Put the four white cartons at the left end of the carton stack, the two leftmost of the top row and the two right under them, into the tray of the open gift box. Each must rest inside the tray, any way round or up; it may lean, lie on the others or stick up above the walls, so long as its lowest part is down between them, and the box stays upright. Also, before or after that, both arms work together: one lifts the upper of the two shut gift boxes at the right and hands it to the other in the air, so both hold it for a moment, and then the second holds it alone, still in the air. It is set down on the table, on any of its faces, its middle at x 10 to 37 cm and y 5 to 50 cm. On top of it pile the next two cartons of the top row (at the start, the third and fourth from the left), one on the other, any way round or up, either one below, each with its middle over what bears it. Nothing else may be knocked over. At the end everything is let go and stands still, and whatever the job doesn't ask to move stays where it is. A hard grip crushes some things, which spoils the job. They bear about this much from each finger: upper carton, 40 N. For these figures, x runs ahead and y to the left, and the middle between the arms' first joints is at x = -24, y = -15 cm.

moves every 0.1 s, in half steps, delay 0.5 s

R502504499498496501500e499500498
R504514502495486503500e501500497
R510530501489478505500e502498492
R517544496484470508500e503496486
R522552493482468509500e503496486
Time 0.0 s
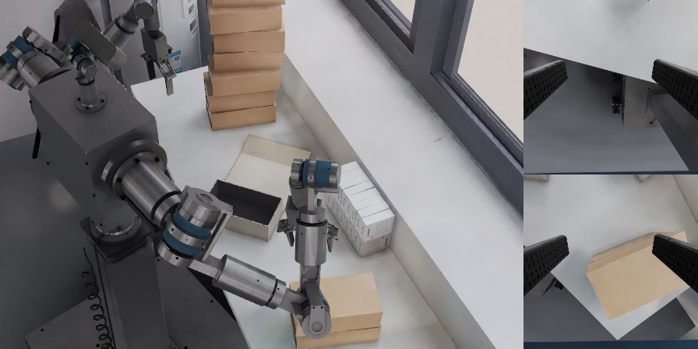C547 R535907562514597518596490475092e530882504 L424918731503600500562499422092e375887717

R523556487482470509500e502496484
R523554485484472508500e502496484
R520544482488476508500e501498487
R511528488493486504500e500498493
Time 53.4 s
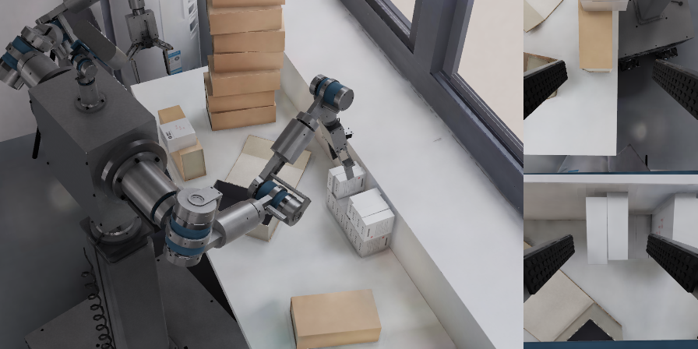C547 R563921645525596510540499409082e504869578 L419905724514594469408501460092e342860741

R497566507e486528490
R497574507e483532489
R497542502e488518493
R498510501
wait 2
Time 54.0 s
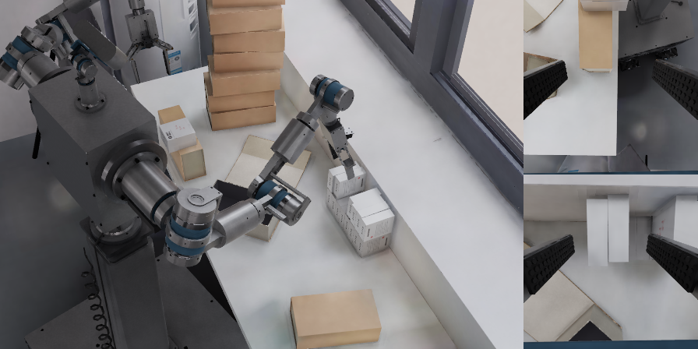C547 R564926646526596511541499409082e503870578 L419905724514594469408501460092e342860741

hold
R500500500500498500463
R500500500500498500463
R500500500500500500474
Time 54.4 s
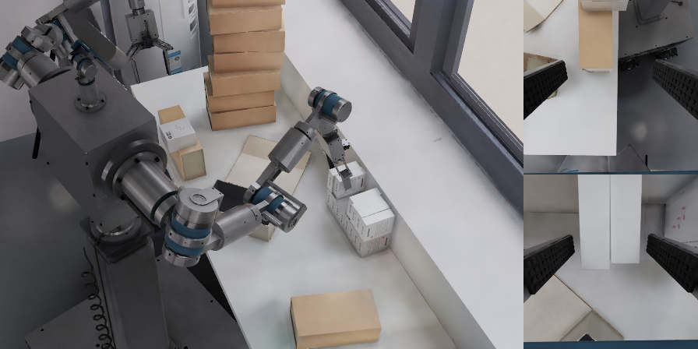C547 R562933646525596510541499409082e501874577 L419905724514594469408501460092e342860741

R500500500500500500493
R500500500500500500493
R500500500500500500493
hold
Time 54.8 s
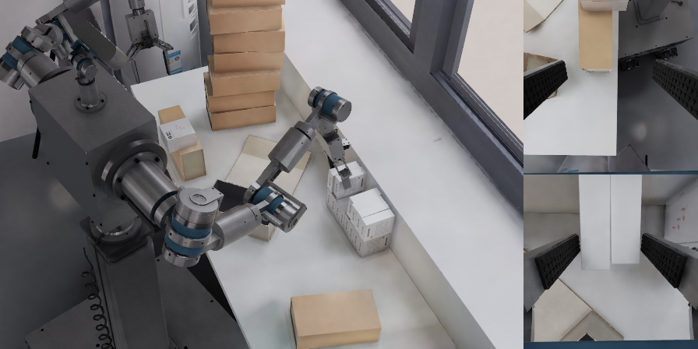C547 R562932646525596510541499409052e501874577 L419905724514594469408501460092e342860741

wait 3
R493484497
R486470493
R462458482
R442450474
R433448470
R431450468
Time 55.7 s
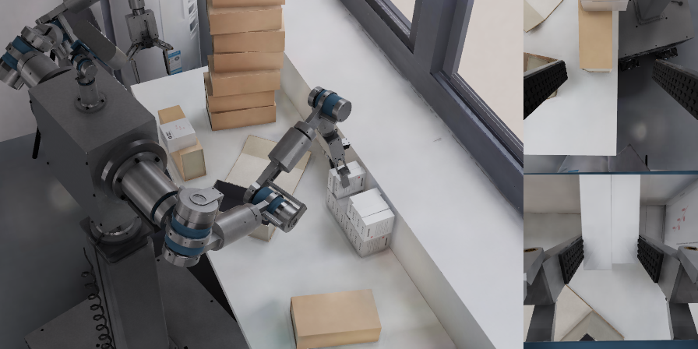C547 R562931646524596510541499409052e501874577 L419905724514594469408501460092e342860741

R462472482e500508493
R491494497e510504493
hold
hold
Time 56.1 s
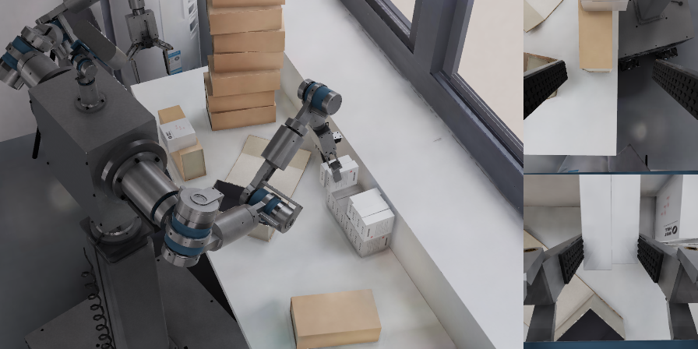C547 R552920641525596511541499409052e498876577 L419905724514594469408501460092e342860741

hold
hold
R493498504502498499490e501504497
R472492519505492497490e500510493
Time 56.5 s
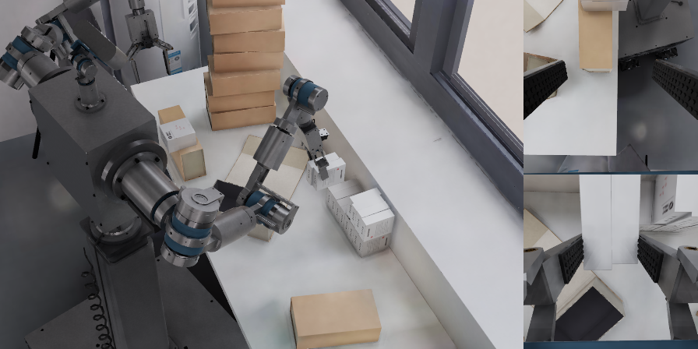C547 R545917640524596510542499409052e497878576 L419905724514594469408501460092e342860741

R441488534509480496490e498518487
R409490540510470493504e498526482
R374500537508462495500e497530478
R345514526504454495490e498532475
R325530503499448498490e499532472
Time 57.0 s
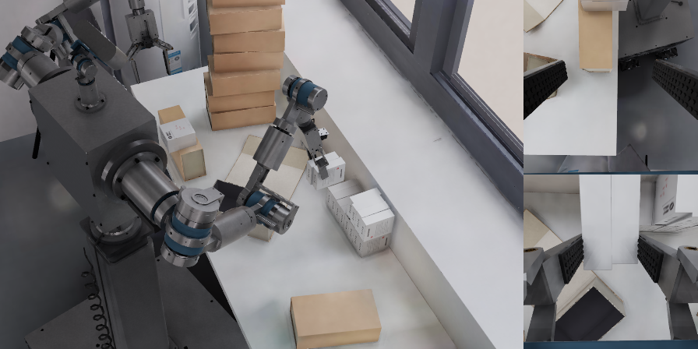C547 R544915642526596513544501410052e497879575 L419905724514594469408501460092e342860741

R318544474494446499490e499532469
R326554449490448499504e499530469
R347556435487452502500e498526475
R387546438489464502490e500520478
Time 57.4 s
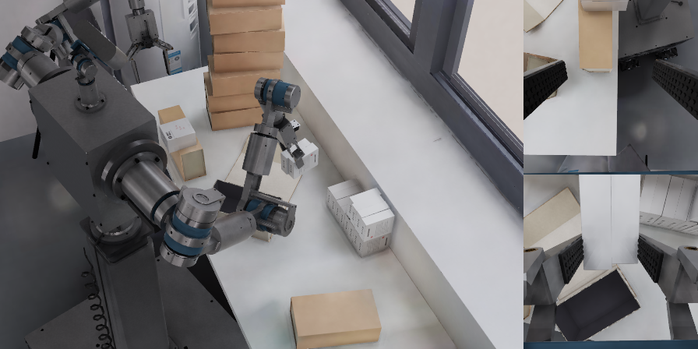C547 R518915650524593526566504425052e496884571 L419905724514594469408501460092e342860741

R434528457493478500490e501512487
R476512482496492501504e499504496
R496502498
R500500500500500500490
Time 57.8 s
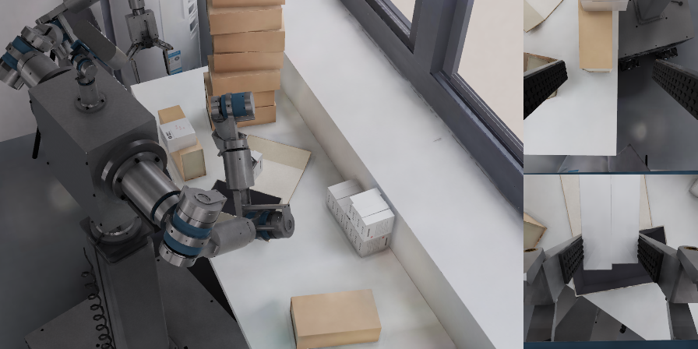C547 R482925641513595527589500455052e496890566 L419905724514594469408501460092e342860741

hold
hold
R502534503500500500504e500516478
R502602503e496544443
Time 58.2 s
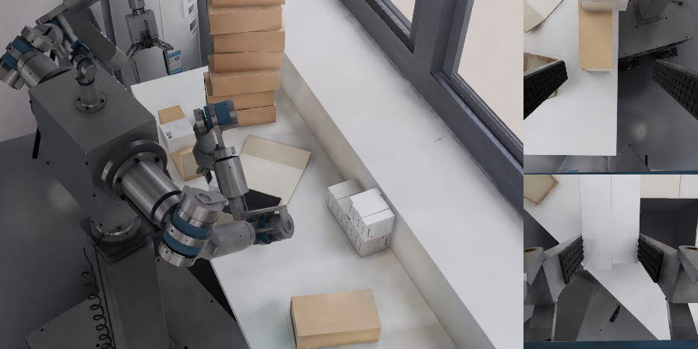C547 R474929635510596525593500464052e496892564 L419905724514594469408501460092e342860741

R502620496500502500490e494548432
R502564492e497526463
R501514497
R500500500500500500504
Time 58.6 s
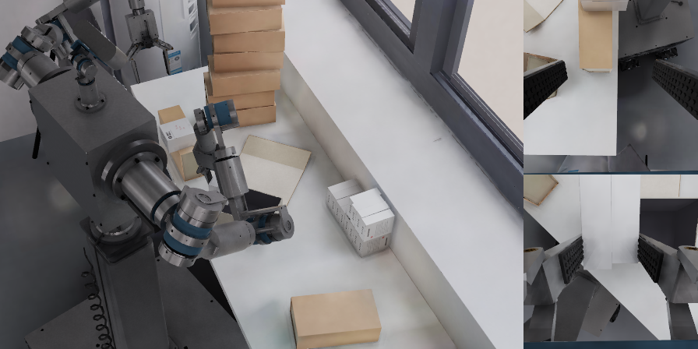C547 R474931636510596526593500464052e496894562 L419905724514594469408501460092e342860741

hold
R500500500500500500490
R500506500
R500512500
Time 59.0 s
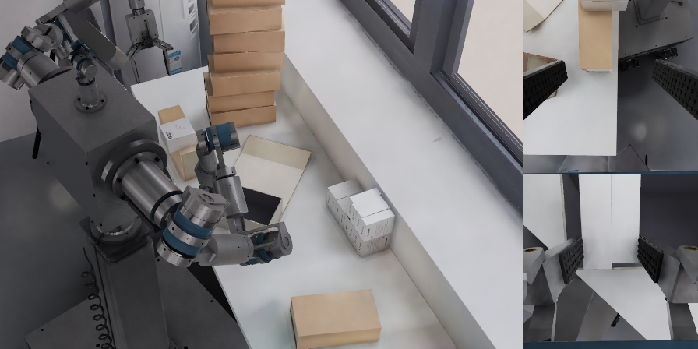C547 R474947635510596524593500463052e495899554 L419905724514594469408501460092e342860741

R500514500500500500504
R500516500
R500510500500500500514
R500502500500500500514
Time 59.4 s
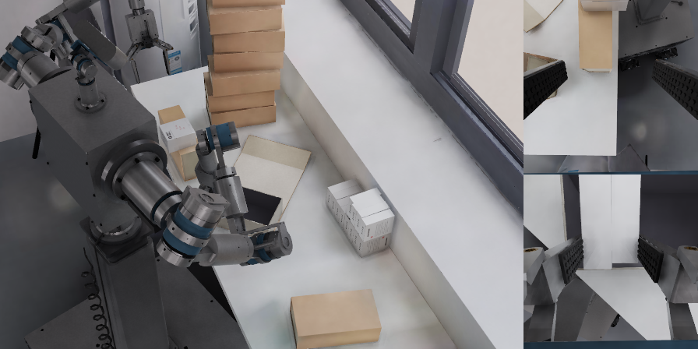C547 R474947635510596525593500463052e495900554 L419905724514594469408501460092e342860741

R500500500500500500511
hold
hold
hold
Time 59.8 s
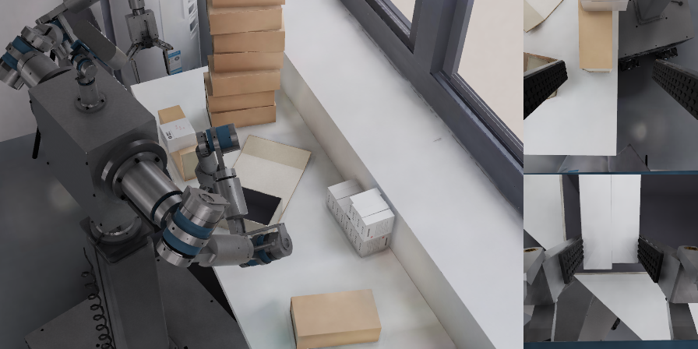C547 R474949636510596526593500463054e495900553 L419905724514594469408501460092e342860741

hold
R500464500
R500428500
R523424506
